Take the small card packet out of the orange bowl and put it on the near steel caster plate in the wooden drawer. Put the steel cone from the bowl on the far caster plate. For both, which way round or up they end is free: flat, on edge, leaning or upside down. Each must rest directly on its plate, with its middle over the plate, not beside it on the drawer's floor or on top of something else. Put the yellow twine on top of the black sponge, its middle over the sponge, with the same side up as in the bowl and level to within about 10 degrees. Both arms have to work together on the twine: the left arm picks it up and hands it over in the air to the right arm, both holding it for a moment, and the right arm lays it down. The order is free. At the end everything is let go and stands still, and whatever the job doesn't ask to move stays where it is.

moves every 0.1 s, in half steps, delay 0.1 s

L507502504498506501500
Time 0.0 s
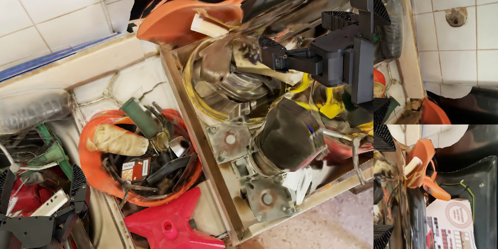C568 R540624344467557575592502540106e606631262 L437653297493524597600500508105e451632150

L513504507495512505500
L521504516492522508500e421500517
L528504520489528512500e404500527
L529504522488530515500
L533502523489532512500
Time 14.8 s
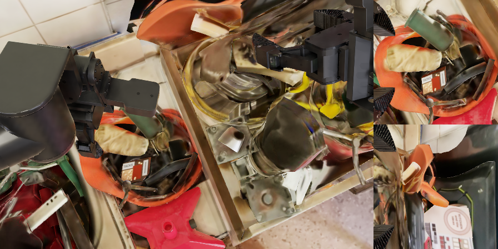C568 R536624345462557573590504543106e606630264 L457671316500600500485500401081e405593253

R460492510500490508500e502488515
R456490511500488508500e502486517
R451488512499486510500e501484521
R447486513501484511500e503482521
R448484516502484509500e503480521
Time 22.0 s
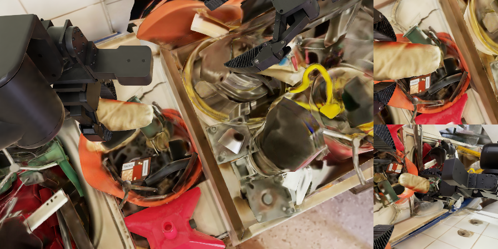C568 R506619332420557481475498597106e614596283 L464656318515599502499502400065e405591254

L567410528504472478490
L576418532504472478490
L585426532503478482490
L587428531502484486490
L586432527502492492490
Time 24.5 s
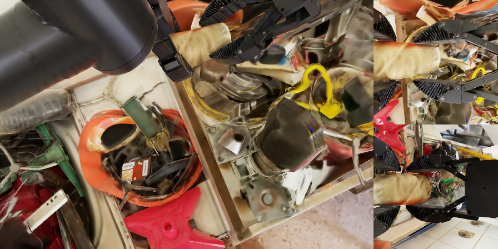C568 R507619332421557480475499597054e614596284 L497623330532594510526502403065e428581271

R496502501500500500460
hold
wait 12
L501500498500500500522
L501500498500500500522
L499502498500500500519
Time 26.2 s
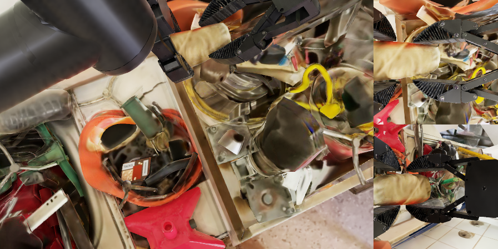C568 R506619332421558480475499597054e613596284 L498623329533594510525501403072e428581271

L493502504500498500508
L473506499
L453510496
L436516492
L429520488
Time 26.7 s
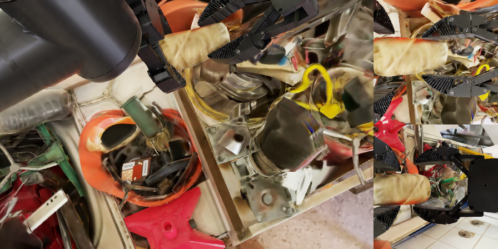C568 R506619332421558480475499597054e613596284 L493624327533594509524501403086e424582269

L431520488
L442532483499484502500
L450546477497472503500
L466540481497478503500
L478538482497474503500e474432487
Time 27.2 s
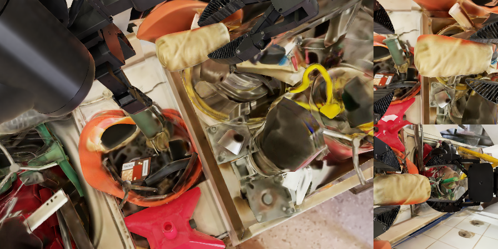C568 R506619332421558480475499597054e613596284 L480632322531594511534499406086e414586262

L478540482498462506500e481418493
L474550473496450507500e485434494
L473560460494442509500e487460493
L471564451492436508494e483472487
L472564447492430508494e474472481
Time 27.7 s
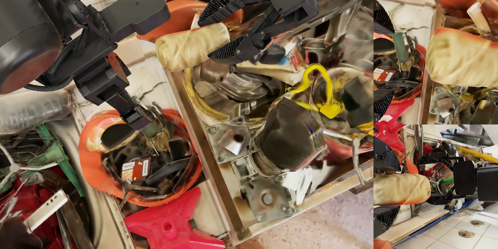C568 R506619332421558480475499597054e613596284 L479642319528595513549498413085e411580261

L467566446489426510492e469476475
L458570448489420512495e466484471
L450576452486420515493e466500471
L446582455483424516495e470514472
L451582458486438515493e475528475
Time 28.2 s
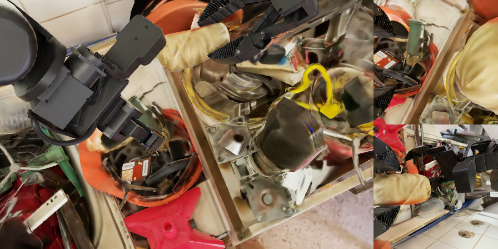C568 R506619332421558480475499597054e613596284 L478654310519596519580496440076e407578257

L469574467489458510495
L485560479493464504495
L484556483495468505500
L485540488497480505500
L488534491497484505500
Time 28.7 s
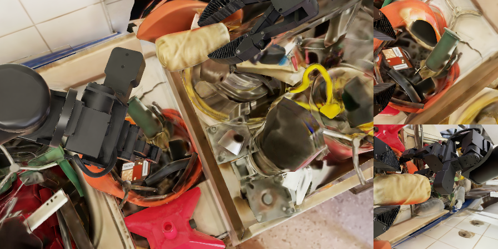C568 R506619332421558480475499597054e613596284 L473669304507598516596497473069e404585253

L488530499497482503500
L491530496497486503500
L490526497497488503500
L492522498497490503500
L490520499499490504500
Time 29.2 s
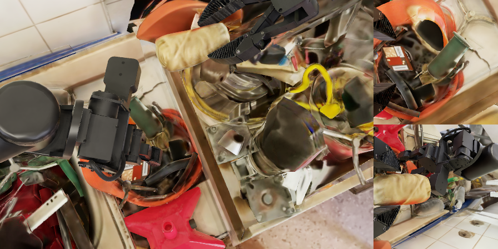C568 R506619332421558480475499597054e613596284 L473674303504599515599498486068e404589253

L491520502499492504500
L492522500497492503500
L491516502499494504500
L490510499
L490506499
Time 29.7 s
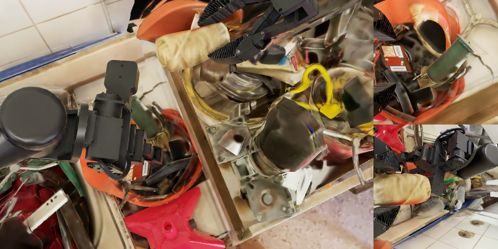C568 R506619332421558480475499597054e613596284 L473677304503599514600498492068e405591253

L490506499
L489506501
L489506501
L490506499
L490506499
L489506501
L489506501
L489506501
L489506501
L490506499
L494504498
L496502501
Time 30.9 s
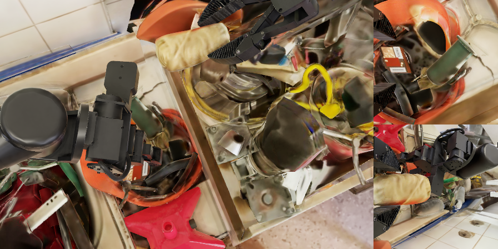C568 R506619332421558480475499597054e613596284 L472678304502599514600499492068e405591253

L496500501
L496500501
L496500501
L496502501
L496502501
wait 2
R503502497e505502495
R513510491497498503490e513502489
R527518484494494509490e524504479
R542530480489494510490e532504471
R555538473487494511490e536504464
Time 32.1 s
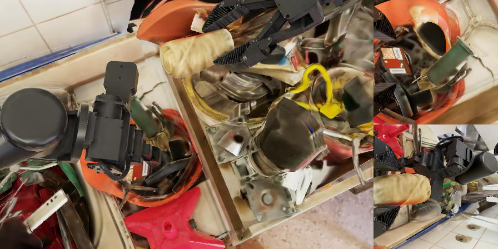C568 R509620329419553476471500596054e616596281 L472678304501599514600500492068e405591253

R566538470486492513490e542502459
R575538468488494513490e543496453
R583534468490496514490e544492449
R590530465490496516490e544488449
R591526468492500514490e540482450
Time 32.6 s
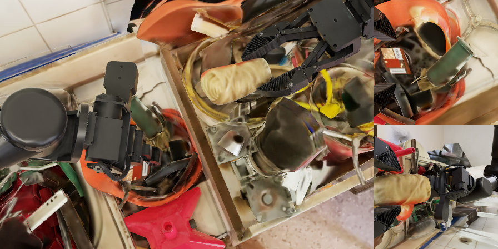C568 R526627321414538465464504593054e626595270 L472678304501599514600500492068e405591253

R592524472496502514490e537478452
R588518473499502512490e532476457
R579516475500504508490e526478463
R567512480501504504490e520478470
R551508486501502502490e514482479
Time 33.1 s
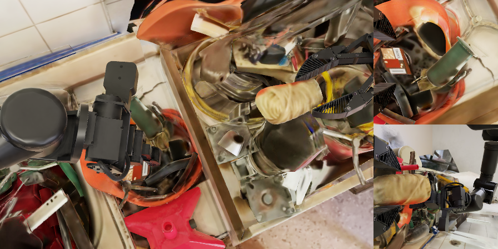C568 R546630314410527466464501593054e634590260 L472678304501599514600500492068e405591253

R531506492e507490487
R514504495e503496495
R506502500
hold
hold
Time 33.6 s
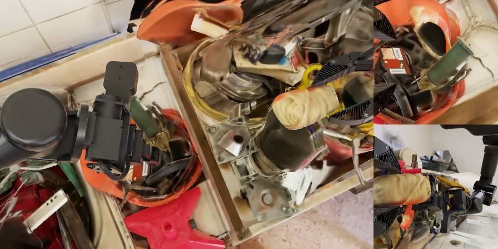C568 R552631312410526466465500594054e636589258 L472678304501599514600500492068e405591253

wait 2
R502504501
R500508500
R501512498
R499512498
R500512500
R500512500
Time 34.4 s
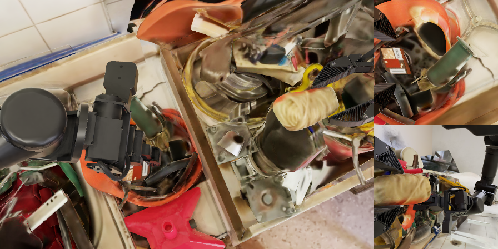C568 R552632312410526466465500594054e636589258 L472678304501599514600500492068e405591253

R500514500
R499514498
R499512498
R498512499
R498512499
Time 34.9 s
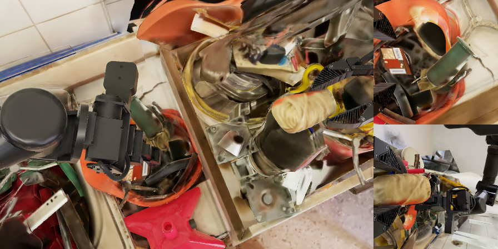C568 R552635312410526466465500594054e635591258 L472678304501599514600500492068e405591253

R500512500
R500508500
R499504498
R499504498
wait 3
R500502500500500500531
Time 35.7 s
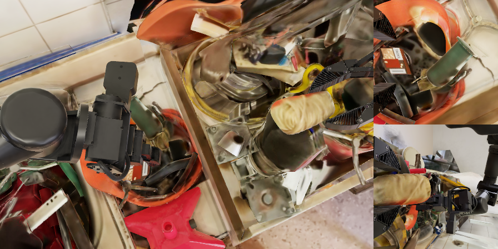C568 R552636312410526466465500594054e635591259 L472678304501599514600500492068e405591253

R500500500500500500531
R500498500500500500528
R500496500500500500512
R508488502
R515480506
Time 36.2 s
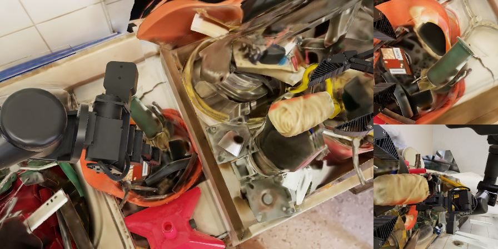C568 R552636312410526466465500594083e635591259 L472678304501599514600500492068e405591253

R520476509
R520476509
R518478509
R518478509
R518476509
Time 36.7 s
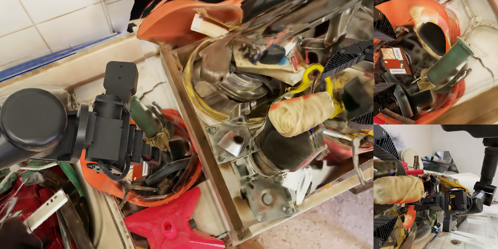C568 R556631313410526466465500594084e636589258 L472678304501599514600500492068e405591253

R520476511
R520474511
R518474509
R511484505
R505494503
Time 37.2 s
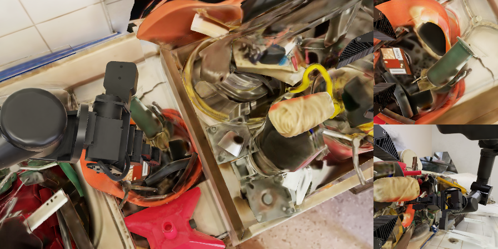C568 R561626315410526466465500594084e636587257 L472678304501599514600500492068e405591254

hold
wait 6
L501512502491496504500
L501524504482492506500
L506538510478490507500
L501546511479490509500
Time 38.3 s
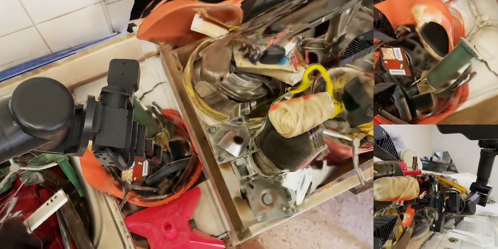C568 R561625315410526466465500594084e636587257 L472682304498600505600502496068e409592257

L503534505486494507500
L500528500493498502500
L500526500
L502526499
L505520497
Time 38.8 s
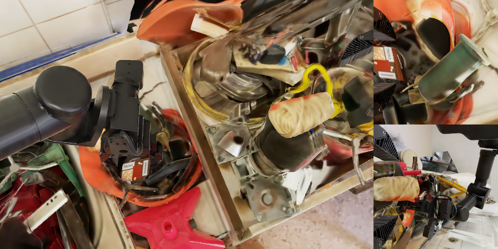C568 R561625315410526466465500594084e636587257 L471690305495600497600505500068e416595262

L504516499e507498506
L504510499e507494506
L501506502
L503510503
L504514501
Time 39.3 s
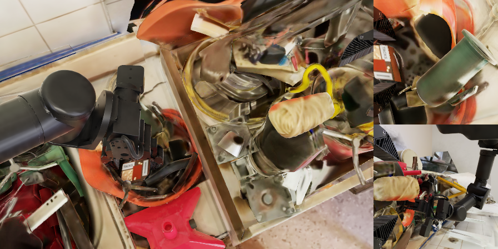C568 R561625315410526466465500594084e636587257 L471693305495600496600505500068e417595262

L504512499
L504506499500500500460
L504502499500500500460
L504500499500500500460
L504500499500500500460
